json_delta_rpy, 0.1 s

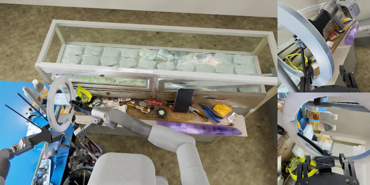R 434 321 157, 36 86 -36, 9 35 93, 66. L 319 396 112, 54 -84 -1, -81 -51 -29, 61. Camera 16 -32 1115, 47 3 -88, 6 -100 0

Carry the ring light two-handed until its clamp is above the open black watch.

{"right": {"position": {"x": -0.3, "y": 0.7, "z": 0.2}, "grip": 0.90}, "left": {"position": {"x": -0.3, "y": -0.1, "z": -0.5}, "grip": 0.83}}
